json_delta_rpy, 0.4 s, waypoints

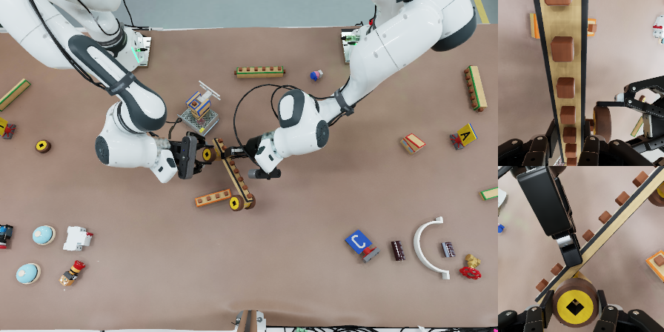R 479 -119 122, -27 63 -73, 88 -14 -45, 52. L 481 -55 119, -9 -76 -64, 27 -64 72, 31. Camera 861 37 1038, -35 -2 -94, -1 100 -2

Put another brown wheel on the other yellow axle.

{"right": {"position": {"x": -1.4, "y": 2.8, "z": -2.3}, "rotation": {"roll": -0.1, "pitch": -0.1, "yaw": 0.2}, "grip": 0.13}, "left": {"position": {"x": 0.1, "y": 0.2, "z": -0.3}, "grip": 0.00}}
